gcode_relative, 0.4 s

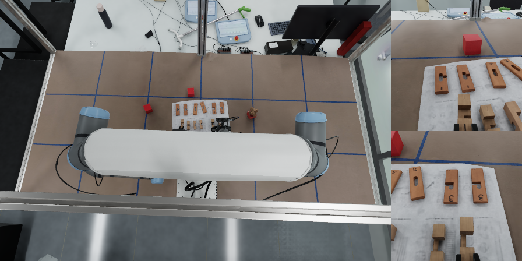R 358 -150 59, 55 4 -83, 7 -100 0, 17. L 337 121 55, 81 -5 -58, -7 -100 -1, 18. Camera -181 -4 1635, 30 1 -95, 3 -100 -1

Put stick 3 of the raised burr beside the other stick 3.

T1 G91 G1 X0.1 Y-0.3 Z-16.0 A0.5 B0.9 C1.4 S0.4
T2 G91 G1 X7.2 Y-0.8 Z-15.5 A0.4 B0.5 C3.8 S0.3
